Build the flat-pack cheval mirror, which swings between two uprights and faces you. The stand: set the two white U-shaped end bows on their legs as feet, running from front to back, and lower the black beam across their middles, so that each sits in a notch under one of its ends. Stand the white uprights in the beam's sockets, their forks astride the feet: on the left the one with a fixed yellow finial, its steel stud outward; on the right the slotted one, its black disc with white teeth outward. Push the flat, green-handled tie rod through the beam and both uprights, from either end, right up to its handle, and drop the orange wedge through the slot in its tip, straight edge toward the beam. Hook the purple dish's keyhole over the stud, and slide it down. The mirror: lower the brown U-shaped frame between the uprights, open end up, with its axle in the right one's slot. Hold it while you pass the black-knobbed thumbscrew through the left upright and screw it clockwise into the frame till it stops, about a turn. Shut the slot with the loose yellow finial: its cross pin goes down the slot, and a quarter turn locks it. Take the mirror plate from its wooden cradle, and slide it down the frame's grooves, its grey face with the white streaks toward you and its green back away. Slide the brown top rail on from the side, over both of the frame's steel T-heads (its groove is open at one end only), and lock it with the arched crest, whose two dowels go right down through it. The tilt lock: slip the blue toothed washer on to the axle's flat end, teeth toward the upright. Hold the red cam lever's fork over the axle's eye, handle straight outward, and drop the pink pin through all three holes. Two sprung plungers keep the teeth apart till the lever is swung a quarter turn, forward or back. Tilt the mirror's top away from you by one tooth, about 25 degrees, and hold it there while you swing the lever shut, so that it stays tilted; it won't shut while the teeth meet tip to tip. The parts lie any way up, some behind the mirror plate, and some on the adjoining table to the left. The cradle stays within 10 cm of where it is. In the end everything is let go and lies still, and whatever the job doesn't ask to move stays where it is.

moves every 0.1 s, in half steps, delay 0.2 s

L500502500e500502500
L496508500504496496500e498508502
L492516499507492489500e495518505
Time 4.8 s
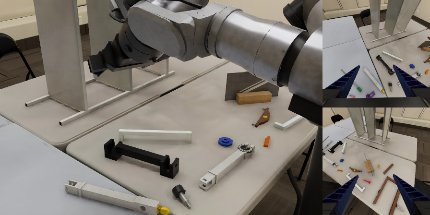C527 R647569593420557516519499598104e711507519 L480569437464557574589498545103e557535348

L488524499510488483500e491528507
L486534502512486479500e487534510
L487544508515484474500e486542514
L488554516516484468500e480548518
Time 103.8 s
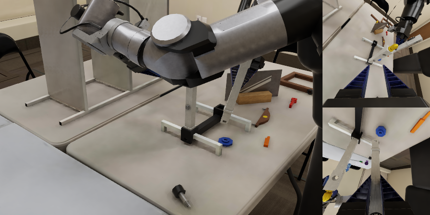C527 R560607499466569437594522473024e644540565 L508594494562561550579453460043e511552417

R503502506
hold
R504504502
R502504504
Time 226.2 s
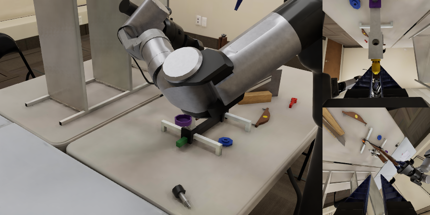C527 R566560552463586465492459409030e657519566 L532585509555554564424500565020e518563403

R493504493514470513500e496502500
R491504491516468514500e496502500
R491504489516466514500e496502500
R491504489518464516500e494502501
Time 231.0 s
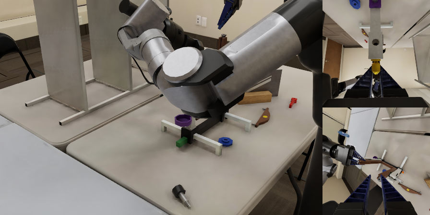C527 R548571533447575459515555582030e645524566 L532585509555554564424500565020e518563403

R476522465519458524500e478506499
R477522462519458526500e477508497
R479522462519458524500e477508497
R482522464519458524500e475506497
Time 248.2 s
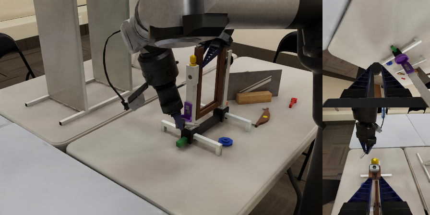C527 R531594506452567444424499565020e626533563 L516621467526596513481492598030e509526400

L490448550502448486490e502480498
L491450547504454485490e502482500
L491456541505460487490e502484498
L494462535503466488490e502486500
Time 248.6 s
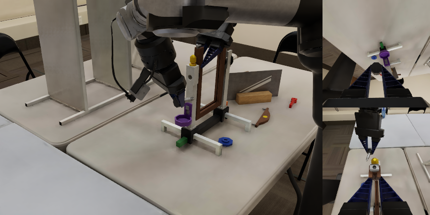C527 R531594506452567444424499565020e626533563 L515610479528592526444494582030e509522401

L495468527501474490490e502490502
L492476519501482492490e500492500
L493484513502488496490e500496500
L495496505e500498498
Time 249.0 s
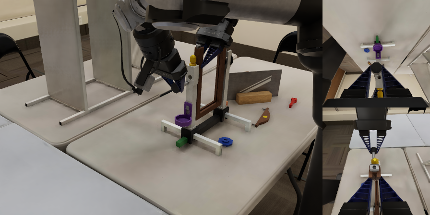C527 R531594506452567444424499565020e626533563 L514603485530589534426499567030e509519400

hold
hold
hold
hold
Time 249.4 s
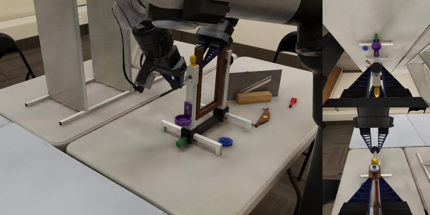C527 R531594506452567444424499565020e626533563 L514601487529589535423500564030e509519400

R500498500
R502496500498498500490
hold
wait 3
L502498502498502500490
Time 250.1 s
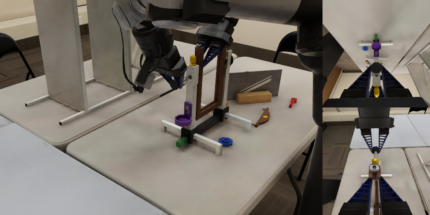C527 R531593506452567443423500564020e626533563 L514602486529589535423499564030e509519401

L505498505496502502490
L507498509495502505490
L507498505
L509498507
L507502507
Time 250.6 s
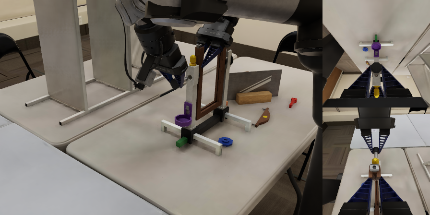C527 R531593506452567443423500564020e626533563 L514601487527590533424500565030e509518402

L507500507
L507500505
L507500507
L507500507
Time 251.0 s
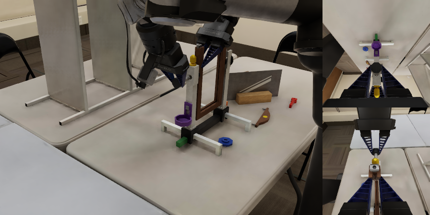C527 R531593506452567443423500564020e626533563 L515601488527591532424500565030e509518403

L507500507
L507500509
L509500509
L509500509
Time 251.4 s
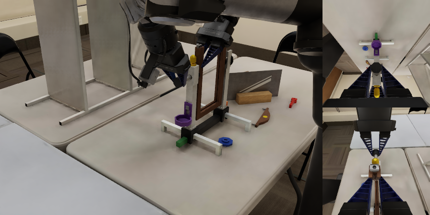C527 R531593506452567443423500564020e626533563 L516601490527591532424500565030e509518404

L509500509
L507500509
L507500509
L507500509
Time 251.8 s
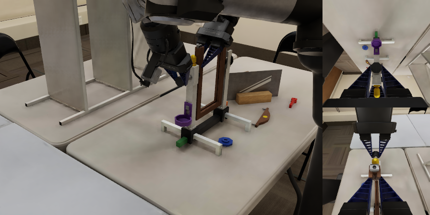C527 R531593506452567443423500564020e626533563 L518601491527591532424500565030e509518405

L509500509
L509500509
L509498509
L507498509
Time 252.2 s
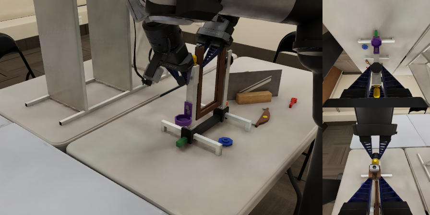C527 R531593506452567443423500564020e626533563 L519601493527591532424500565030e509518406

L507498507
L507498507
L507498507
L505498507
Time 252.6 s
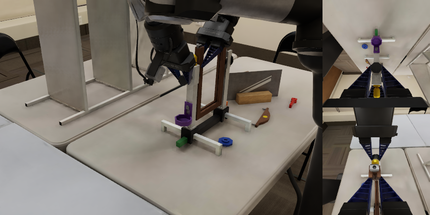C527 R531593506452567443423500564020e626533563 L520601494527591532424500565030e508519407

L505498505
L502498504
hold
hold
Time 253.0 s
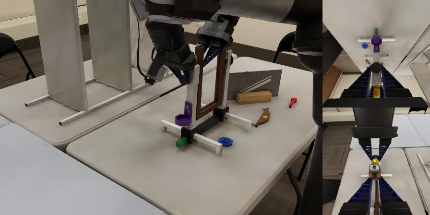C527 R531593506452567443423500564020e626533563 L521601494527591532424500565030e508519408

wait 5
L500500502500500500518
L500500502500500500518
L500500500500500500514
hold
hold
hold
